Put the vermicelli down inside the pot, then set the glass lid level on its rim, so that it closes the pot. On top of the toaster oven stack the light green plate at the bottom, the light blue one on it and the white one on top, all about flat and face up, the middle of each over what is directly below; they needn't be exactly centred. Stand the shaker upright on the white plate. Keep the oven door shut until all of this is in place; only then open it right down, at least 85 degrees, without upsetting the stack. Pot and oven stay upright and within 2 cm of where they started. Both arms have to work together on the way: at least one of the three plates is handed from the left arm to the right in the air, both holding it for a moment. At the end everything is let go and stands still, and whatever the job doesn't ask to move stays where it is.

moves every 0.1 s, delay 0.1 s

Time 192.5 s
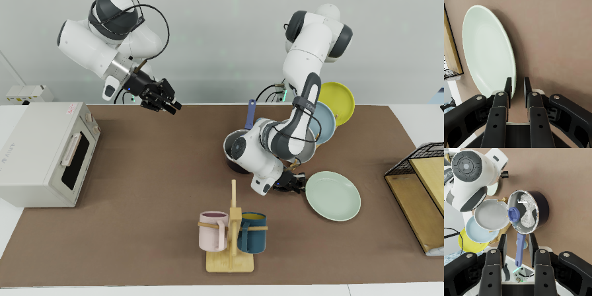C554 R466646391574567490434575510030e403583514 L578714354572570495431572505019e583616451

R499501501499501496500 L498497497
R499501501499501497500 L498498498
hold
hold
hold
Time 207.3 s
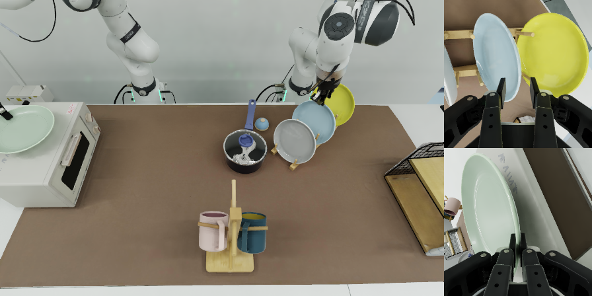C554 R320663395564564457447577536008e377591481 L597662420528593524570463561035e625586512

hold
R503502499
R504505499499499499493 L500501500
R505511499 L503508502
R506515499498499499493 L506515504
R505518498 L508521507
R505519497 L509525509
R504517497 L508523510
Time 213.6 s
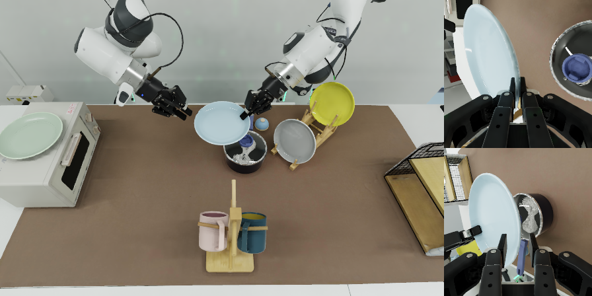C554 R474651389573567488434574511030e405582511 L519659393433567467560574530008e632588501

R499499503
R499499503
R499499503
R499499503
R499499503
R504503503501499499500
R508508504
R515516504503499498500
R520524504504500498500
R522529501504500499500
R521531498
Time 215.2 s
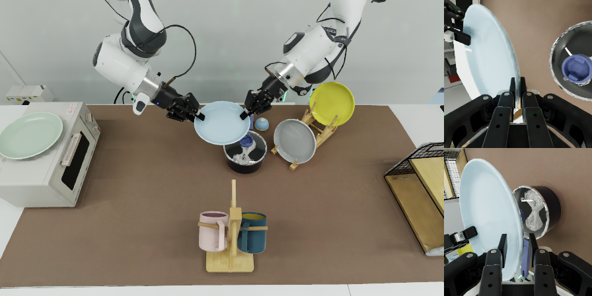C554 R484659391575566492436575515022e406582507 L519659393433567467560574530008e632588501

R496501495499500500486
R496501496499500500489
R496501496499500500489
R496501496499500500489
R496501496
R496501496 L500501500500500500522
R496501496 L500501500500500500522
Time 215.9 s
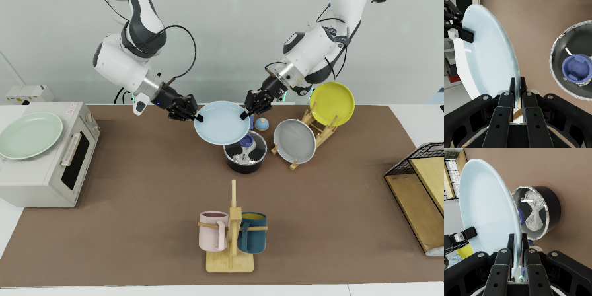C554 R484659391575566492436575515011e406582507 L519659393433567467560574530008e632589501

R496501496 L506496503500500500522
R498501497 L511490506500500500510
R495502499 L524486509503499496500
R492502500 L537484512506498491500
R470501500499501501490 L551490511512494482500
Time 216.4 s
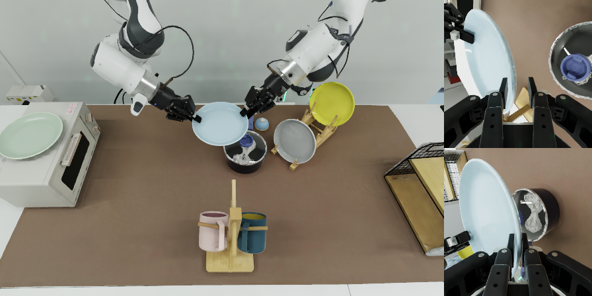C554 R482659390575565491436575515011e406582507 L522657395434568469561573530030e633589504

R450500502500503502490 L559496507517491474500
R426499505500505502490 L563503502521489467505
R411498511501505503490 L564510496523487462505
R404497516501505504490 L564516491524486458505
R403497519501505505490 L563521486525485455500
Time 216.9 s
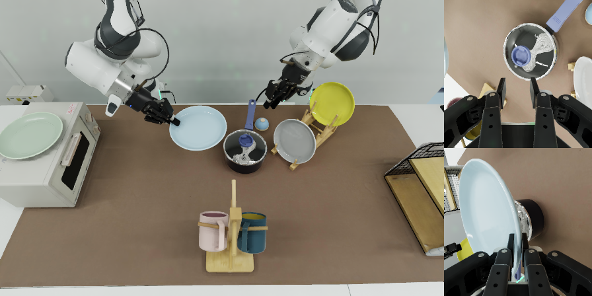C554 R461658386575565485438576518011e403582510 L545654403460590486578542546035e631588514

R406498519501505505490 L561523482525485454500
R408499518501505505490 L560524480525485453500
R409500516501505505490 L555526480522486456500
R409500515501505504490 L551529482519488460500
R409500514502505504490 L538531485513490470500
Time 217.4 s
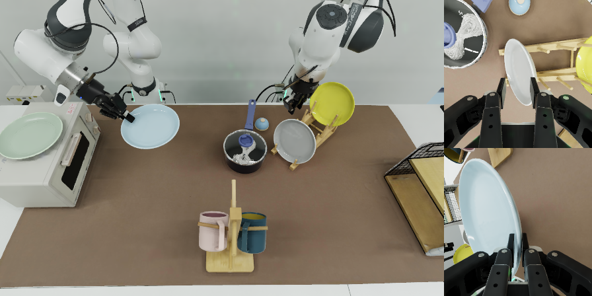C554 R424657388571567477438574524011e401583517 L568660404507599515580485558035e614585503

R409498512502505504490 L528532489507492478500
R409496510502505505490 L519523491503493485500
R409497507503504505490 L514515493500494489500
R408499504503504505490 L511508494499495491500
R407502502504504504490 L510506494499496492500
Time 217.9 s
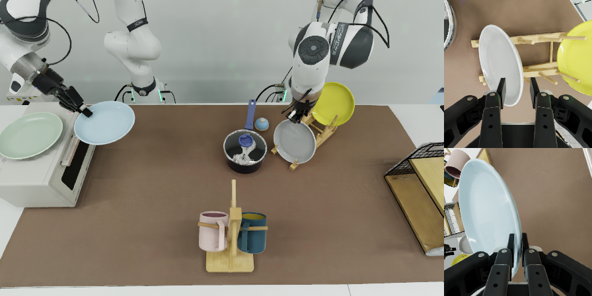C554 R389654392566568468439573529011e398583516 L574668403522594525574467559035e604586495

R405504501505504504490 L509506494499496492500
R404504501505504504490 L509506494499496492500
R404504500506503505490 L508506494499496492500
R404504501506503505490 L508506494499496492500
R405504501506503505490 L506506494499497494500
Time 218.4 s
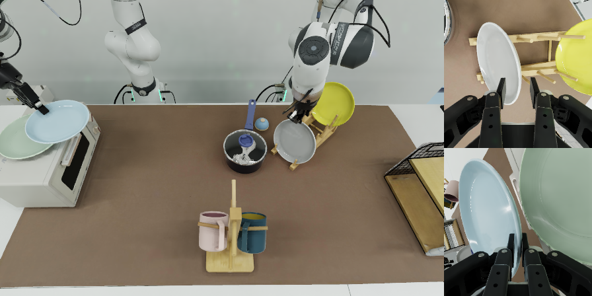C554 R354653393561569461440572535011e392583505 L576668403524594525572466560035e604586495

R406505501506503504490 L503506495499498495500
R429512500505502503490 L501504495500499497500
R453518497505501501490 L500502496
R478516495504499500490 L499499496
R493510495503498499490 L499498497
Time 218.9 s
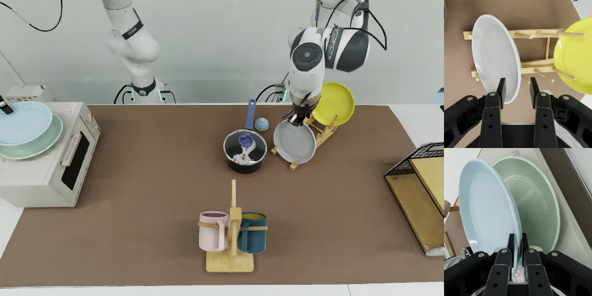C554 R325656394555573460439568541011e383586490 L577671402529592525569462562035e602586493

R500502496 L499497499
R502498498 L500498500
R502497499
R502498499 L500500502
L500500502
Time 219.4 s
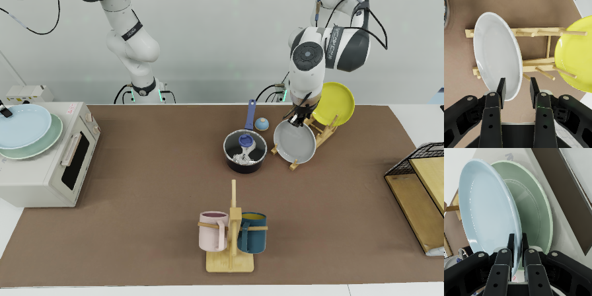C554 R324657393555574462438567541011e382587487 L577670401528593525569462562035e602586493

L500500502
R499502499
R499502500
hold
hold
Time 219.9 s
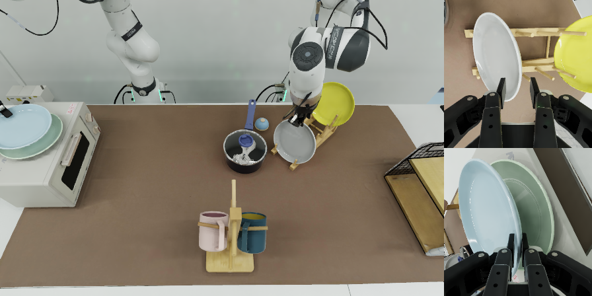C554 R324658393557574463439568541011e381588486 L577670401529593525569462562035e602586493

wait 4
R502503500 L500502502
R504507500 L501504503
R505514501500501499490 L505514506
R507521501 L509523509
R506525501 L512529510
R505526500 L513531510
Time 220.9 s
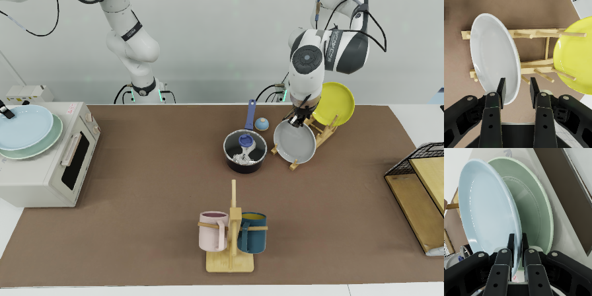C554 R325659393557573463439568541011e381588486 L577672402529592526569461561035e602586493

R503522499 L512525508
R502518499 L510518507497500502500
R501513499498500502514 L507510504497500502465
R501509500498500502506 L505505503496501501465
R499504501498500502506 L501502500497501501468
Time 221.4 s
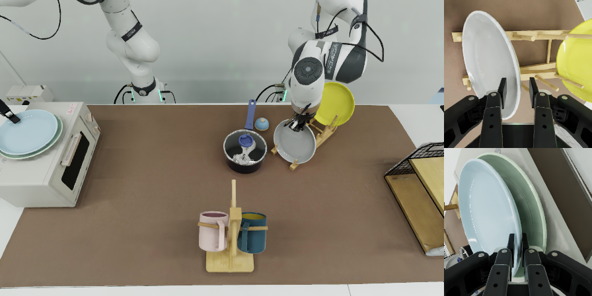C554 R326665393558573464441568543011e381588485 L580680405528592528568460561033e603586493

R498501503 L498501499497501501484
R498501503 L497501499497501501493
R499501502 L497501499497501501493
R497498503 L499491500497501501493
R495494505 L501481501497500501493
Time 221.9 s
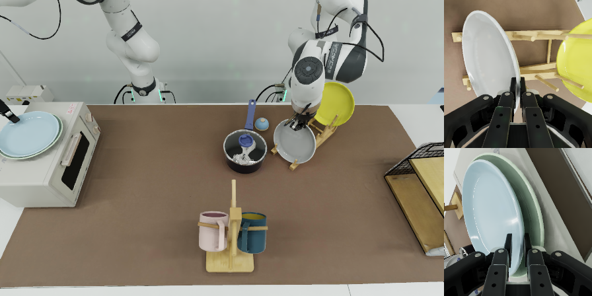C554 R326665394558573463441568543017e381588485 L580680405528592528569461561007e603586494

R489487508 L502462503497500501493
R485481511 L504446505496500501493
R488475515 L498441503494501504493
R492473517 L492443502491501507493
R521478513500496500500 L479456498486501513493
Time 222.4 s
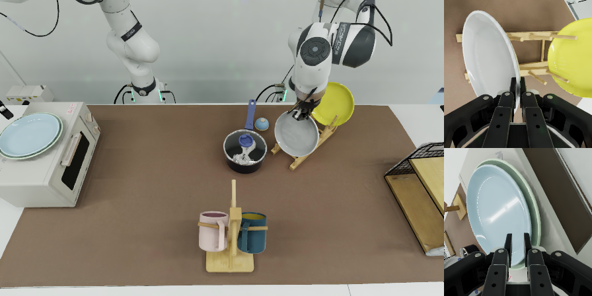C554 R322659395557573462441569542017e381588487 L579667406526593525570464562007e607585498

R549485509500494500500 L467466497483501518493
R577492505501493500513 L452478494480501524493
R596498505502492500513 L440487496478501529493
R605503507502492501513 L433495498477501532493
R606505509502493502500 L430499500476500533493
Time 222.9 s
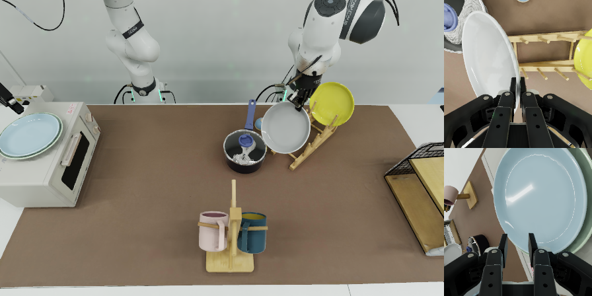C554 R341652394563570465440572535029e386585494 L566655401504600502578496562007e616585507

R604506511502493503500 L428502502477500534493
R601507512501493503500 L426504503477500534493
R598507512501494503500 L426507503478500534493
R597508511501494503500 L427509502479500533493
R596507509500494502500 L436510503482501529493
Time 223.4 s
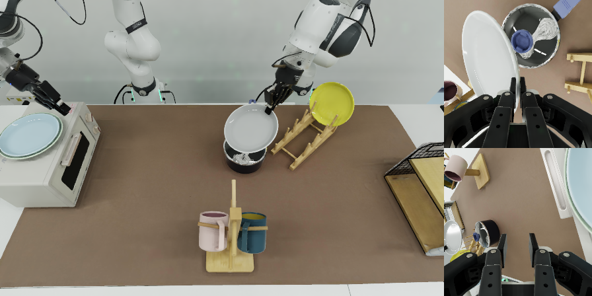C554 R380651392567569473437573528030e396583510 L538656397465589471572545553007e625586515

R597505507500494501500 L445509501484501525493
R597504504499495500500 L460506500488501520493
R596503503499495500500 L470504497491500516493
R595503503499495500500 L483502495494499511493
R594503503499495500500 L491500494497499507493
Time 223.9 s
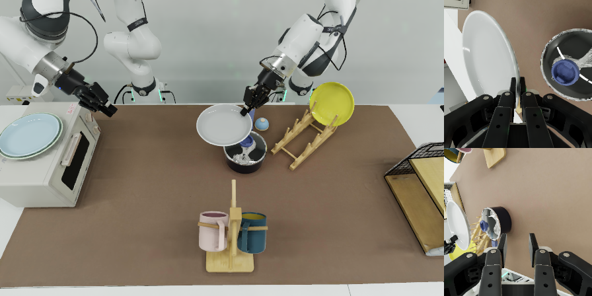C554 R417651391570569480434573521030e401583518 L519659398443571458558571540007e627586510

R593502502499495499500 L497498495498499504493
R593502502499495499500 L499497495499498503493
R587502501499496499500 L499497495499498503493
R582504499499496500500 L499497495499498503493
R568505496499496500500 L499498496499499503493
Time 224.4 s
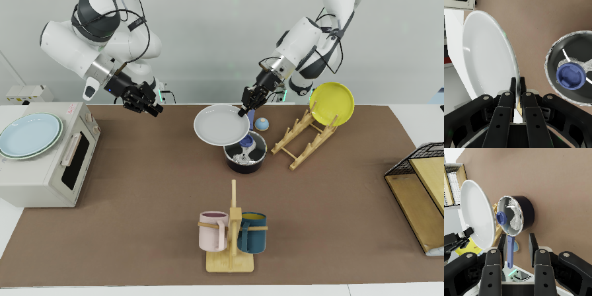C554 R451650391573567486434574514030e403583518 L518659397441569457556573539007e627586508

R558504493500497500500 L499500498
R540503491
R528502490500499500500
R515502491
R508501493
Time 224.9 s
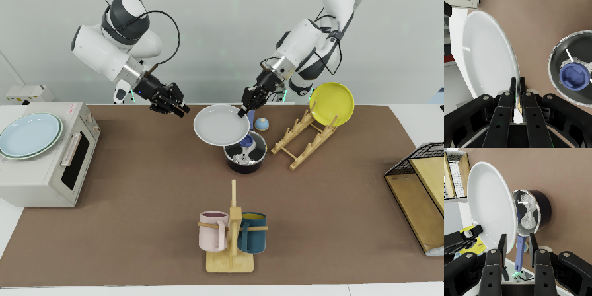C554 R473650391573567489434574510030e404583514 L518659396440567456554574539007e627587507

R505501494
R504501495
R504501496
R504502496
R503502496
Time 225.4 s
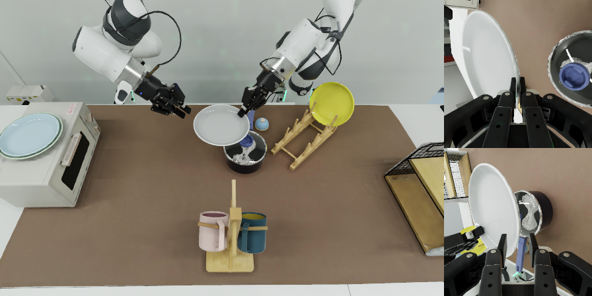C554 R473650390573567489434574509030e405583513 L518659396440567456554574539007e627587507

R502501497
R501501498
hold
hold
hold
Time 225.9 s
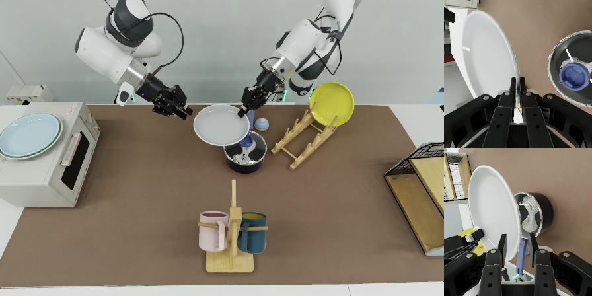C554 R475651390573567489434574510030e405582512 L518659396440567456554574539007e627587507

hold
hold
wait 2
R504504500
R508508500
R515515498499500501500
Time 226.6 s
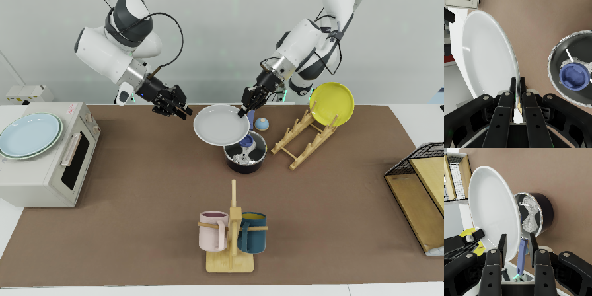C554 R475651390573567489434574510030e405582511 L518659396440567456554574539007e627587507

R520521496498500501500
R522524496
R522526498
R516521499
R511517499
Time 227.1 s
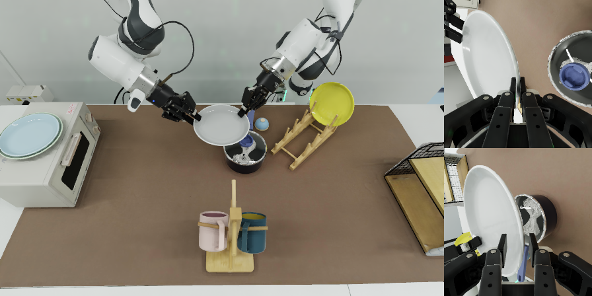C554 R481656388573567488434574511030e405582508 L518659396440567456554574539007e627587507

R505510500497499501470
R501505500497499500470
R498500502497499500470
R495497502497499500485
R495497503497499500488
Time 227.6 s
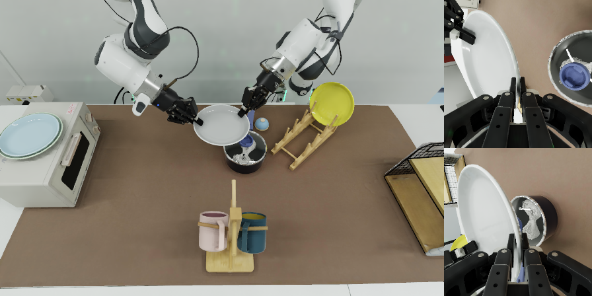C554 R484660387573568488433574511012e406582505 L518659396440567456554574539007e627587507

R495497503497499500488
R495497503497499500488
R495497503497499500490
R495497503497499500490 L500500500500500500523
R495497503 L500500501500500500523
R495497503 L505495504501500500523
R496499504 L510490507501500500510
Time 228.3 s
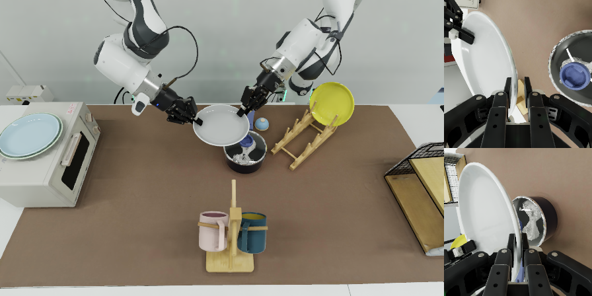C554 R483659387573567487433574509011e406582506 L518659396440567456554575539025e628587508

R494501505 L525483508501498500500
R492502505 L539477509501496500500
R472501504501502501490 L559478502501491499500
R452499503501503500490 L573481496501488499500
R429497504502505500490 L584486488501484499500
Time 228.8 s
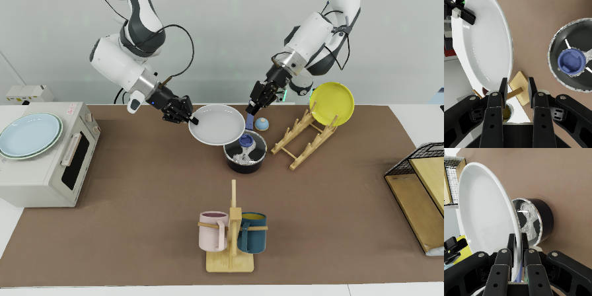C554 R480659387572567485433574509011e406582508 L525654395441566453552575540030e631587513

R414496506502505501490 L588491483502482499500
R407496508502506501490 L589494480502480499500
R405497510502505503490 L588495477502479499500
R406498511503505503490 L586495476502480499500
R407499510503505504490 L584496476503480499500
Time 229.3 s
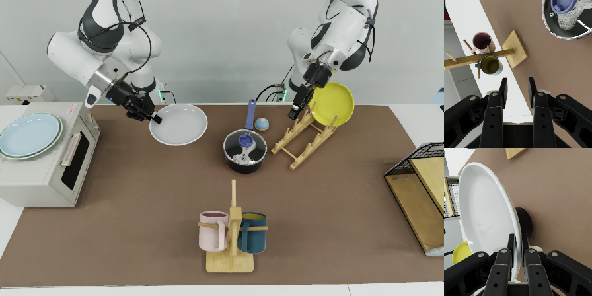C554 R447656387572566477436575516011e403583517 L561649384454565440540576551030e635590527

R408500509503505504490 L574496479503483499500
R408501508503505504490 L565494480503484499500
R407501507504505503490 L549493484503488499500
R406500505504505503490 L538494486503490499500
R405499503504505503490 L524496490503493498500
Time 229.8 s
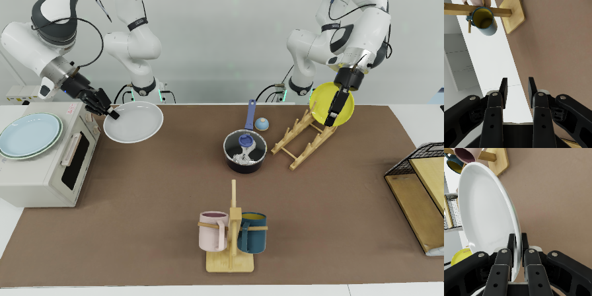C554 R412654390569566470438575522011e400583520 L586648376465565432529576558030e633591531

R404500500505504504490 L515498493503495498500
R402502498506504504490 L509500494503496498500
R401505496507504504490 L507501495503497498500
R399507495508504504490 L507501495503497497500
R398509495508504504490 L507501495503497497500
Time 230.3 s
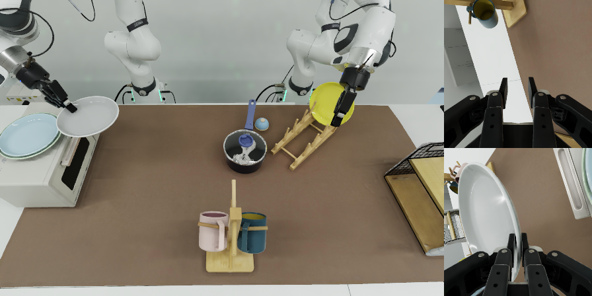C554 R378650392566565462441576527011e397583516 L589647375467565431527576559030e633591531

R397509495508504504490 L506500495503497498500
R396510496509504505490 L504500495502497499500
R397510496509504504490 L502501497
R399511496509504504490
R423518495508502503490
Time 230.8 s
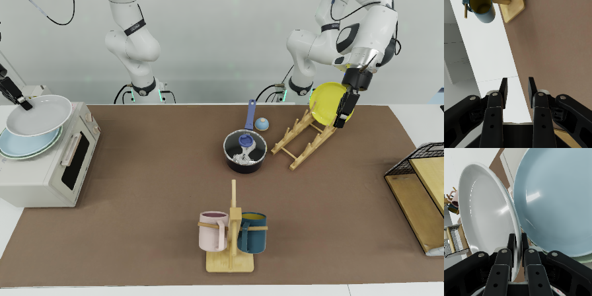C554 R343649393561566457443575533011e389584501 L591647374470567432527574561030e632590530

R447525492507501502490
R472524491507499501490 L499499501
R487518492506498500490 L499499501
R493511494505498500490
R494507496505499500490
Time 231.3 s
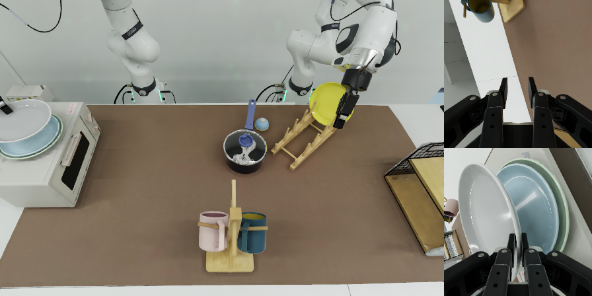C554 R327653393559568457442573537011e383587490 L591647374470567432527574562030e631590530

R494506497505499500490
R494507497505499500490
R494508497505499500490
R495508498504500501490
R496506498503500501490
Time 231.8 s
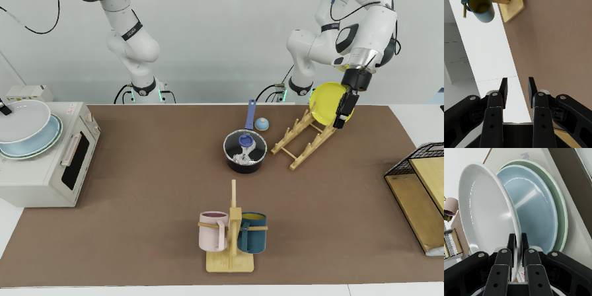C554 R326654392560569459442572537011e382587488 L591647374470567432527574562030e631590530

R499502500
R501499502
R502497503
R502498503
R502499503
